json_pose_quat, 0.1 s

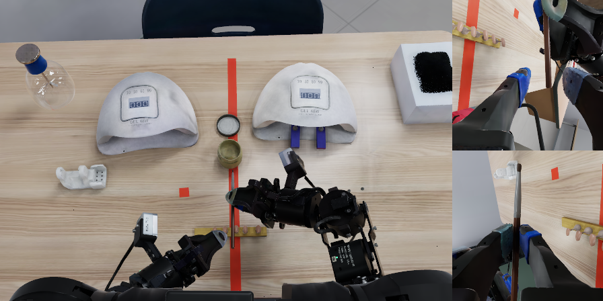R 242 0 121, 30 85 -44, -15 -42 -90, 4. L 163 24 144, 58 -71 -41, 12 -42 90, 31. Camera -3 -4 867, 41 2 -91, -2 -100 -3
{"right": {"position": [0.242, 0.000, 0.121], "rotation": [0.521, -0.837, 0.144, -0.088], "gripper": 0.004}, "left": {"position": [0.163, 0.024, 0.144], "rotation": [0.494, 0.812, 0.212, 0.226], "gripper": 0.031}}

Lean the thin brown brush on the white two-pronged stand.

{"right": {"position": [0.245, 0.000, 0.124], "rotation": [0.525, -0.833, 0.146, -0.093], "gripper": 0.000}, "left": {"gripper": 0.032}}
